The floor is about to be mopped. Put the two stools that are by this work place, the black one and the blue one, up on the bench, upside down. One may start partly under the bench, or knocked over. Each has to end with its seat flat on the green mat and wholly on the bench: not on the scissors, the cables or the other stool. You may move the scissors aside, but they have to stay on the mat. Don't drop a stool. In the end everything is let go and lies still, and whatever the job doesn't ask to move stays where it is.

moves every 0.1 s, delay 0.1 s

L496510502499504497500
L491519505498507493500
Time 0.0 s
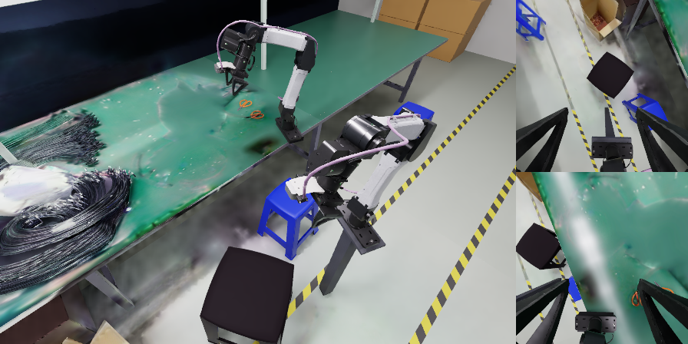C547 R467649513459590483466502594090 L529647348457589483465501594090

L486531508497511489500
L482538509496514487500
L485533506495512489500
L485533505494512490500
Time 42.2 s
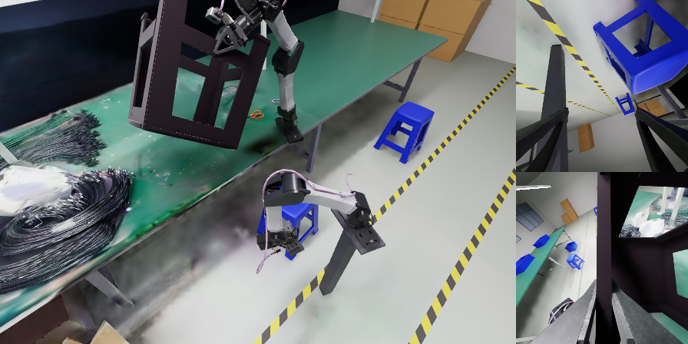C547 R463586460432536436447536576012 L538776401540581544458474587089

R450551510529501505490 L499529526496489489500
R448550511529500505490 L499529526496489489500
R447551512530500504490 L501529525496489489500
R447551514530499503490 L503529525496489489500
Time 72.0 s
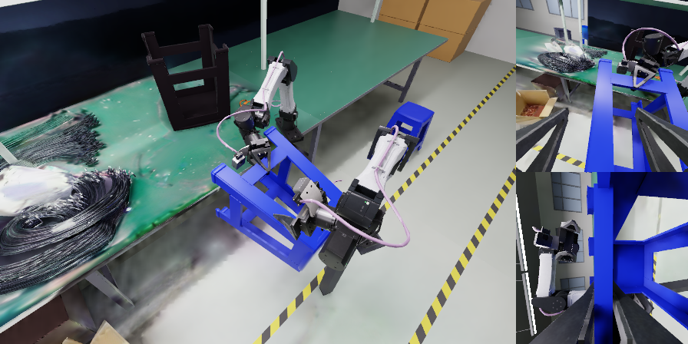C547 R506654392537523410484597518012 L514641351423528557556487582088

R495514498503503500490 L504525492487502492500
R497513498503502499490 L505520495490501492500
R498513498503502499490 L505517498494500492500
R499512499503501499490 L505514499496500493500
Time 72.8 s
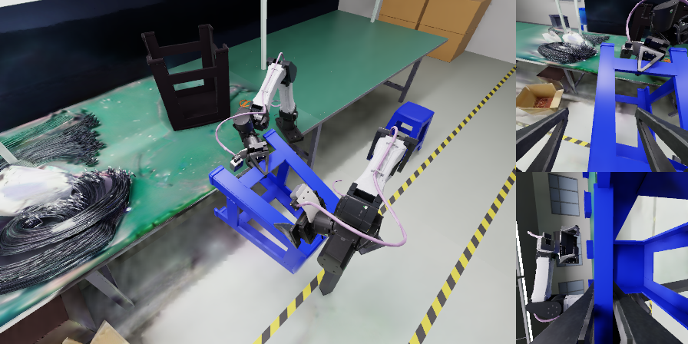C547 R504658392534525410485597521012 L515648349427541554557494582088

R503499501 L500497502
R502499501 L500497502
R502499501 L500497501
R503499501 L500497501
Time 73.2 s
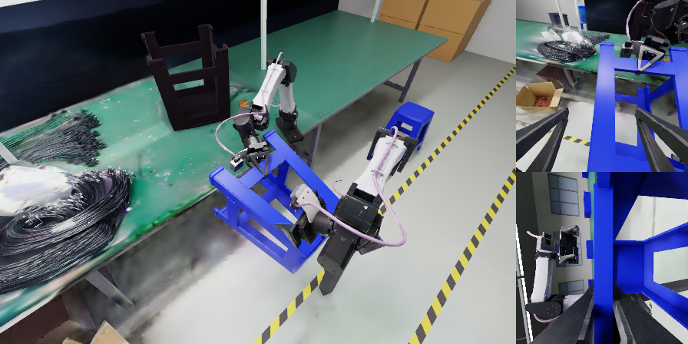C547 R504658392534526410485596522012 L516649349427541555557493582088

R502499501 L500497501
R502499501 L499497500
R502499501 L499497500
R502498501 L499497500
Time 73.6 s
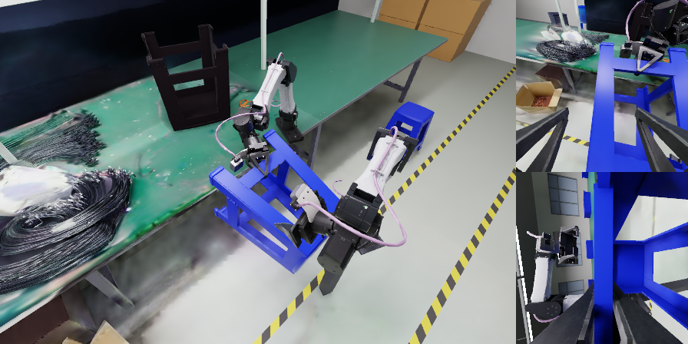C547 R504658392534526410485596522012 L516648349427541555557492582088

R501498501 L499498500
R501498501
R501498500
R501498500
R501496501501502504490
R501494502503504507490
R497488508507507513490
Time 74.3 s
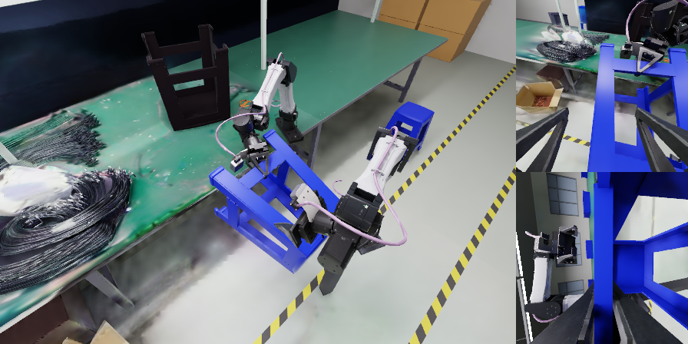C547 R504660392534528410484596523012 L516648349427541555557493582088

R493479512510509518490
R487464522511509523490
R482450529509507526490
R479442538509505528490
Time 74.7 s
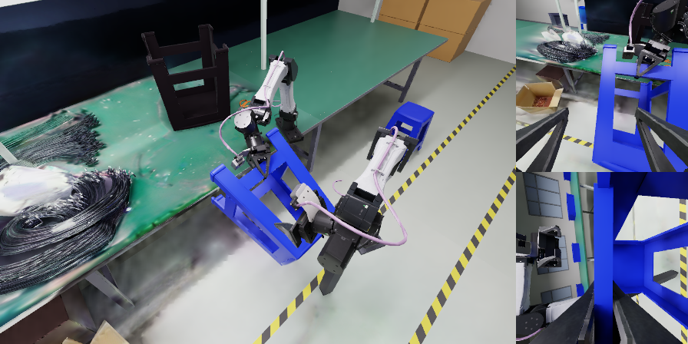C547 R503661396524546415473588540012 L515648349427540555557493582088

R478442544510504527490
R476450550513504527490
R475460555515504526490
R477470556518504525490
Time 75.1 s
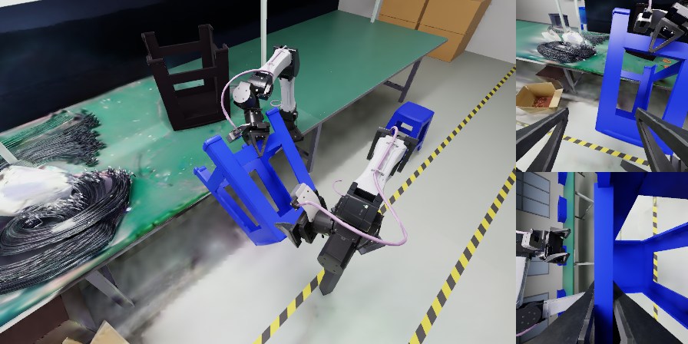C547 R497644406511556418456577546012 L515648349427540555557493582088

R480477557519503524490
R484483549517502520490
R486482550516502520490
R486479551515502521490
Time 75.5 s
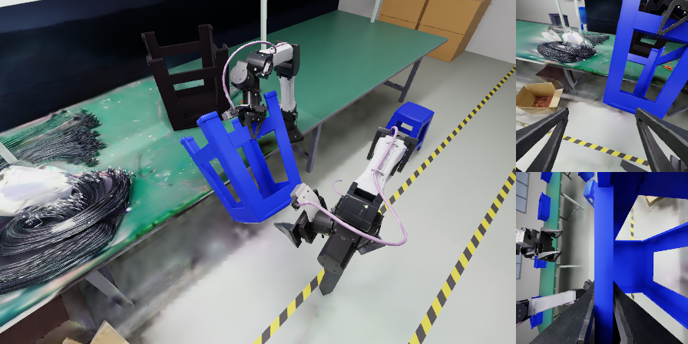C547 R493638418500567426446562557012 L515648349427540555557493582088

R486477549514501521490
R483475553515501523490
R480475556516502525490
R480481552516502524490
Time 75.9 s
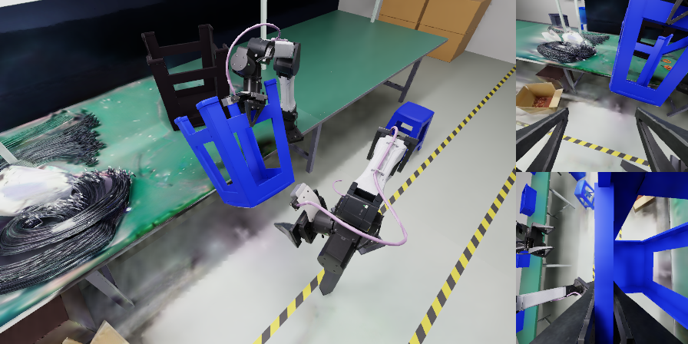C547 R491631427492572432439551561012 L515648349427540555557493582088

R476489556520502524490
R472496559524502524490
R475501551522501521490
R469511550526501522490
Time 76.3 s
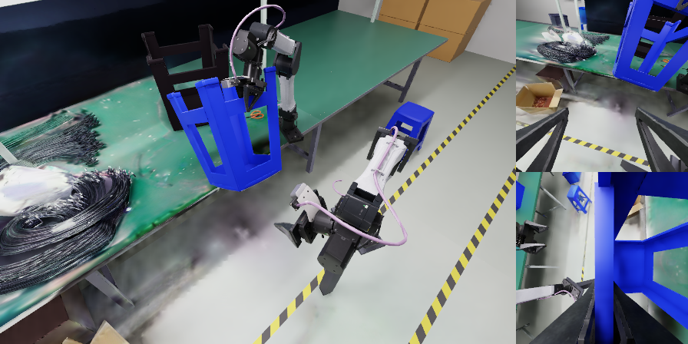C547 R487625438481576437434538565012 L515648349427540555557493582088

R463519549530501522490
R469516542526500519490
R463518545529500520490
R458521544531500520490
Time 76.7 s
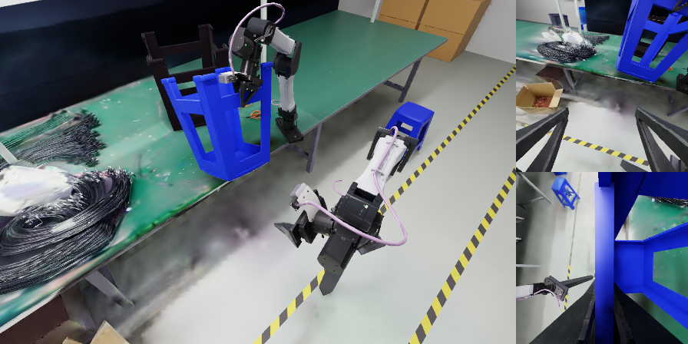C547 R482627446475581447431524569012 L515648349427540555557493582088

R461520540530500519490
R460520540531500519490
R461520540532500518490
R463519540532500517490
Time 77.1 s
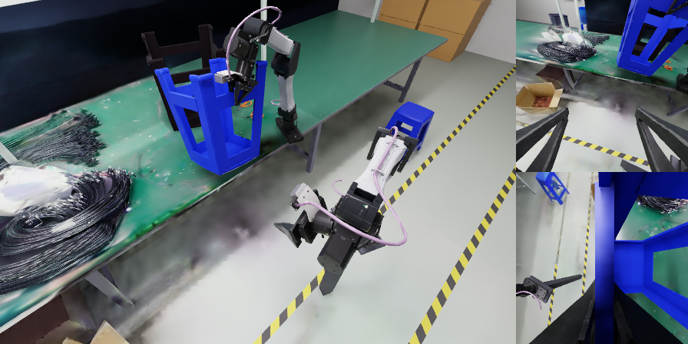C547 R476629451469583455429511570012 L515648349427540555557493582088

R465518540531501516490
R469516538529501515490
R471515537529501514490
R472515536528501513490
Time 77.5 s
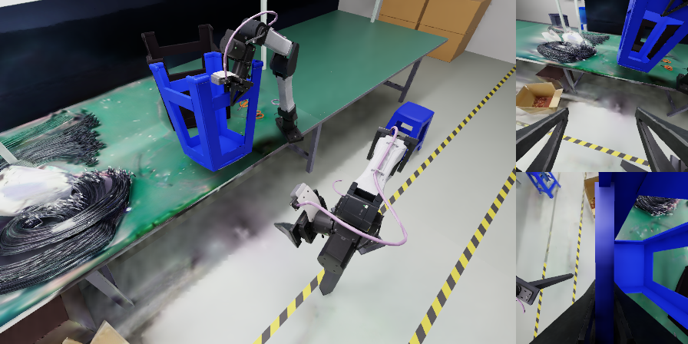C547 R472630454465585460428504570012 L515648349427540555557493582088

R471515536529502513490
R471515537529502513490
R471514538529502513490
R471513539529502513490
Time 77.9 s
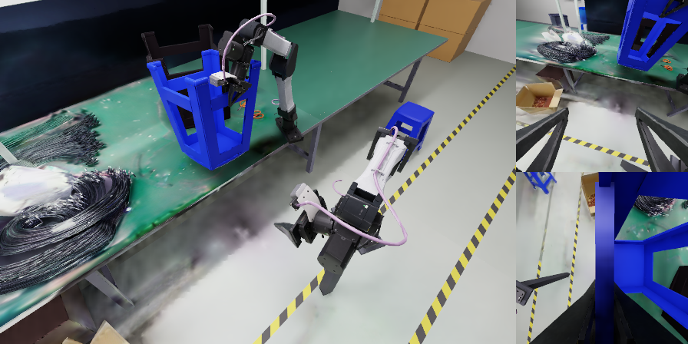C547 R470632455464586463428500569012 L515648349427540555557493582088

R473512538528502513490
R476512536527502512490
R478511535527502512490
R479511534526502511490
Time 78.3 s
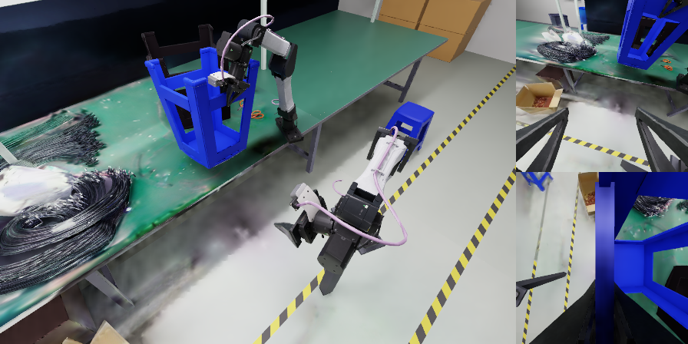C547 R469632456463586464428497569012 L515648349427540555557493582088

R479511533526502511490
R479511534526502511490
R479510533525503511490
R480506532522504512490
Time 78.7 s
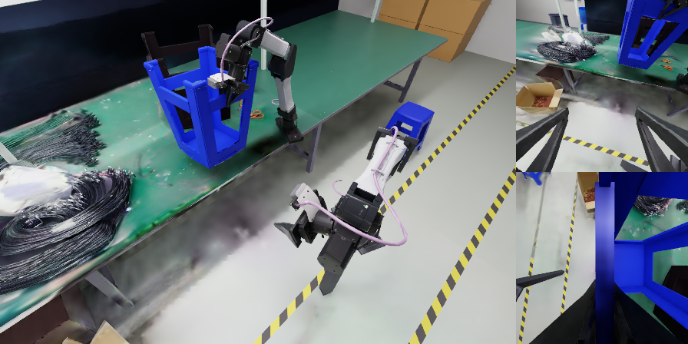C547 R468634457464588469426493567012 L515648349427540555557493582088

R482502530519504512490
R484497526515505512490
R485496522512505511490
R486496518509506510490
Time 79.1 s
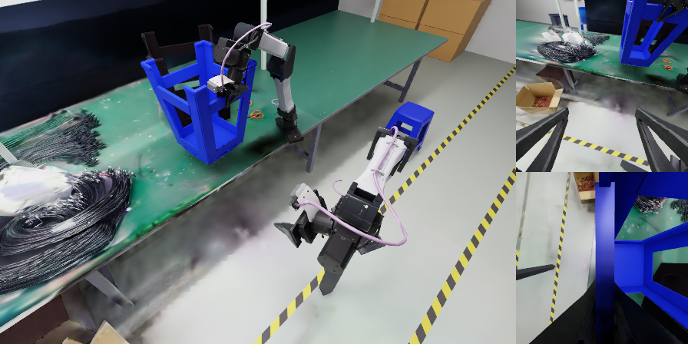C547 R467636460461589476425485565012 L515648349427540555557493582088

R488496516508506508490
R490496514506506507490
R492497512505505506490
R493497510504504505490
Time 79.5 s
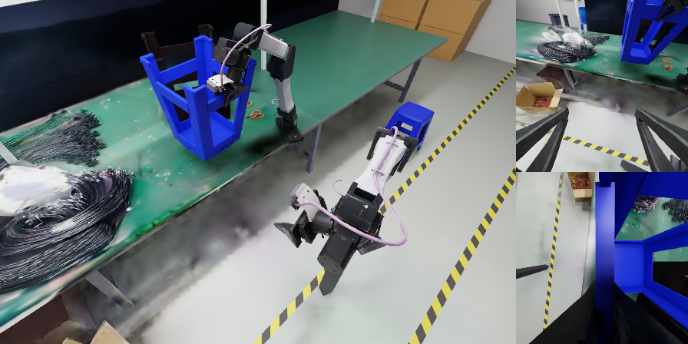C547 R465635462458588480427480565012 L515648349427540555557493582088

R495497508503504504490
R496498506502503503490
R498498504501502502490
R500499502
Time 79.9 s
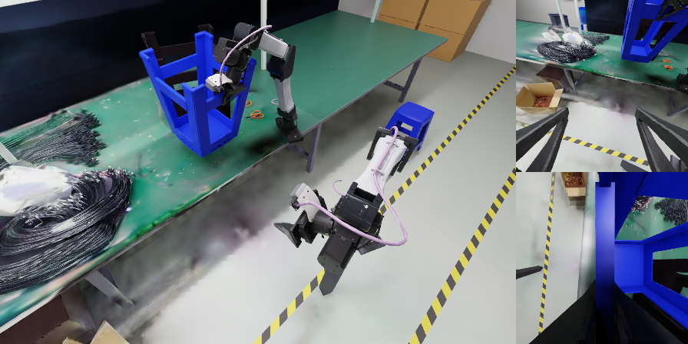C547 R463635464454588484429475566012 L515648349427540555557493582088

hold
R501498500
R501497500
R501497500
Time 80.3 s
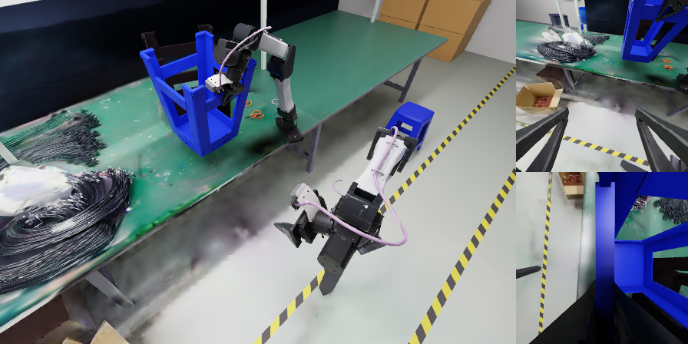C547 R463636464454588485430475567012 L515648349427540555557493582088

R500497500
R500499499
R499500498
R499501498
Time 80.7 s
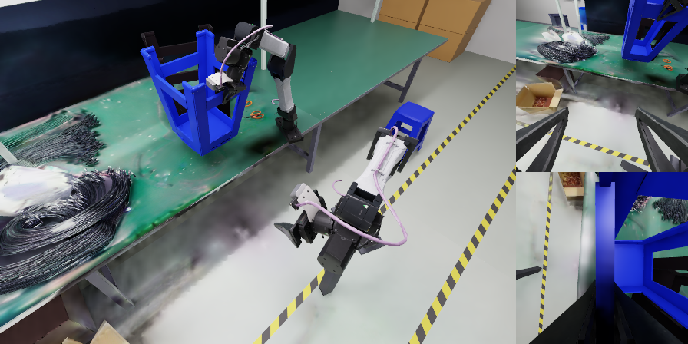C547 R464635465454587484430475567012 L515648349427540555557493582088

R499501498
R492508489498500498490
R486515480496501496490
R479523471494502493490
R474532463493502491490
R477532462493500490490
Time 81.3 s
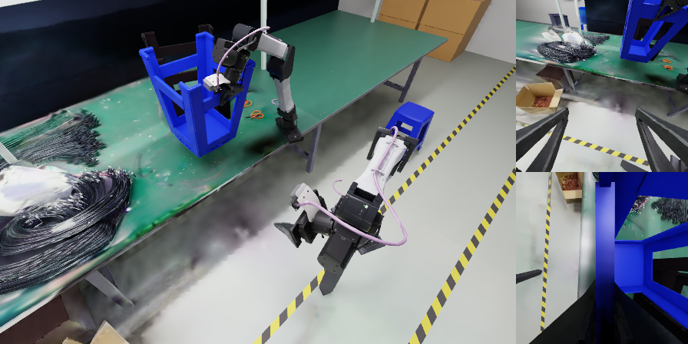C547 R459638462454587485433477570012 L515648349427540555557493582088

R480533460491499489490
R482531461490499490490
R484526467490500491490
R485527472492500493490
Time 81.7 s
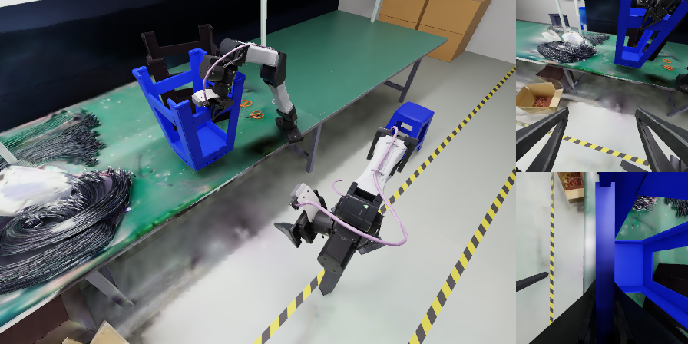C547 R452647453459590482433484572012 L515648349427540555557493582089

R487529477493500493490
R492527482495500495490
R496528485496499495490
R500524488497498495490
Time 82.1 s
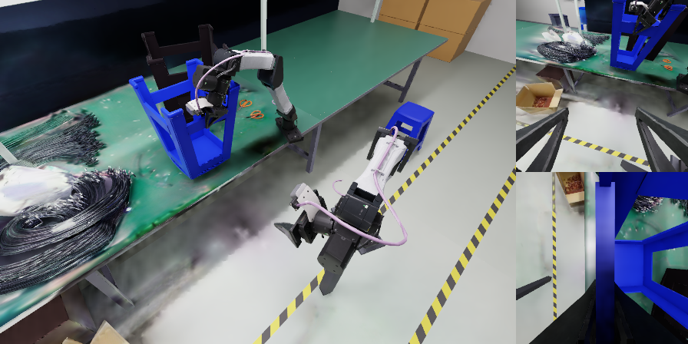C547 R447655450460590481434486574012 L515648349427540555557493582089

R503515491496498495490
R504503492495498497490
R504498492494498497490
R505498493495498497540
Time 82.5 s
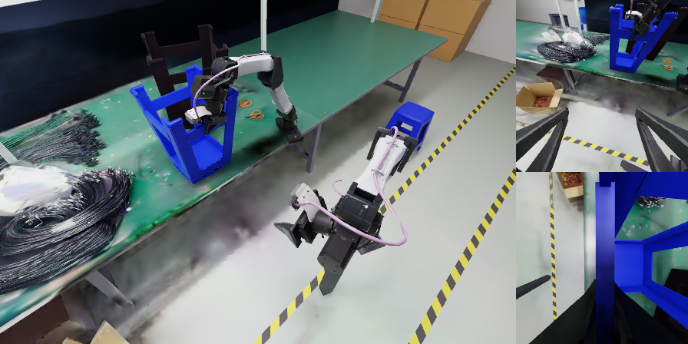C547 R447659449461590482434486573012 L515648349427540555557493582089

R506498493495498497540
R511502493494498494540
R520517491496497485540
R521531490498496481534
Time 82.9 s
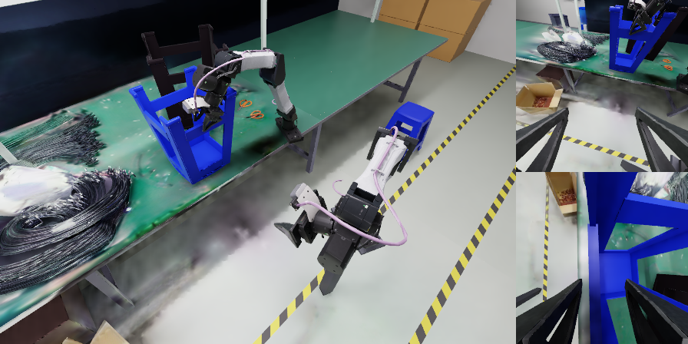C547 R442649450448583480438479575074 L515648349427540555557493582089

R521534490499496480516
R520533490499496482500
R518526490498496484500
R516515491496496489500
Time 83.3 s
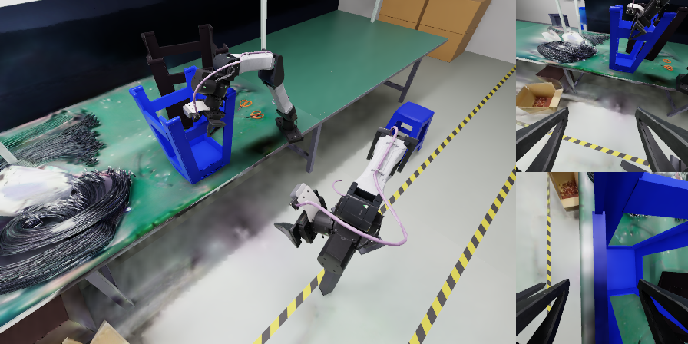C547 R444656449456588482435483574089 L515648349427540555557493582089

R511503490495496494500
R506493490494497498500
R499477487491497504500
R494464483489497509500
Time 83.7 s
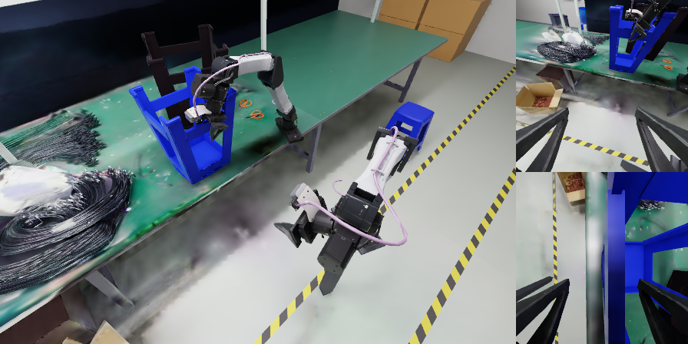C547 R446657448461589479434488574089 L515648349427540555557493582089

R490455480487496512500
R489453478487496513500
R492468481490496510500
R495483485494496506500
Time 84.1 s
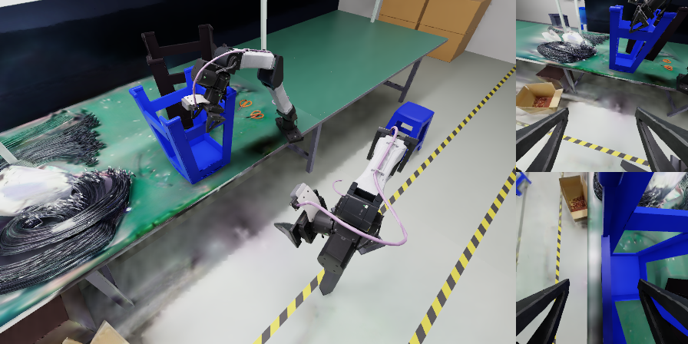C547 R443644445451581469435489575089 L515648349427540555557493582089

R498494489497497503500
R499495489497497502500
R499494489497496502500
R500493490497496503500
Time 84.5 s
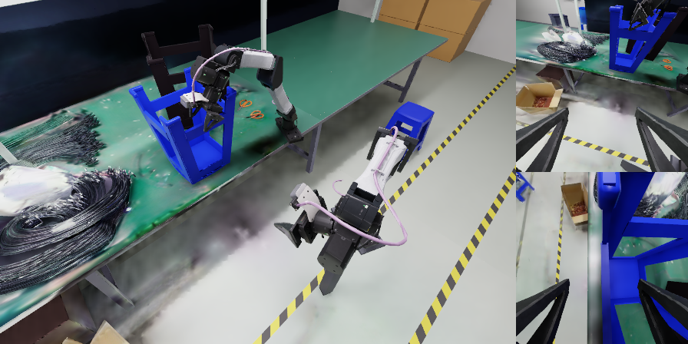C547 R443644444451581469435489575089 L515648349427540555557493582089

R500493492497497502500
R500495494498498502500
R501495496
R501496497
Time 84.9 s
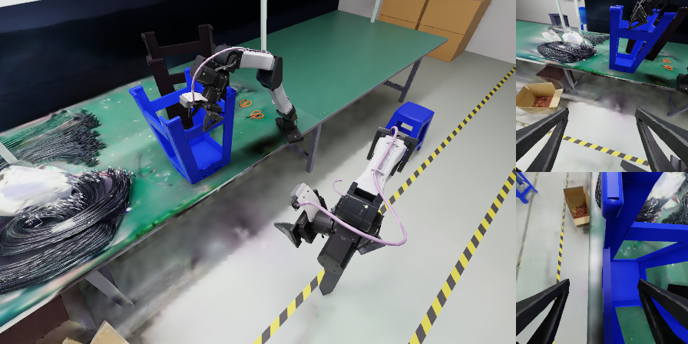C547 R442643443450580467434489574089 L515648349427540555557493582089

R501497498
R500498499
R500498500
hold
